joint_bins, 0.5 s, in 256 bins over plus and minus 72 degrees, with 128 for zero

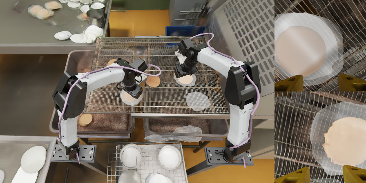R joints 24 122 100 -54 1 5, 426 -188 79, 23 7 -97, 31 -95 0, 36. L joints -44 114 89 -55 -1 -5, 301 85 79, 14 -10 -99, -62 -79 0, 37. Camera -160 38 845, 52 3 -85, 2 -100 -2

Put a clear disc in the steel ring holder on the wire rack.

130 132 126 134 128 130 96 124 131 124 135 127 124 97
